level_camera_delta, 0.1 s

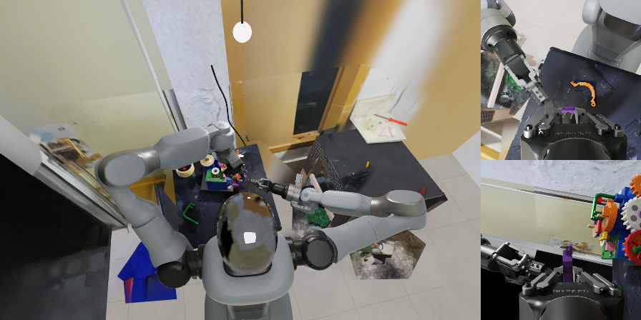R 5 1009 544, -94 0 33, 6 98 18, 16. L -18 991 522, 25 96 -11, -82 15 -55, 21. Camera 1247, -2 84 54, 100 2 0

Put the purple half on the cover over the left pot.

R500500500500500500512 L500500500500500500484
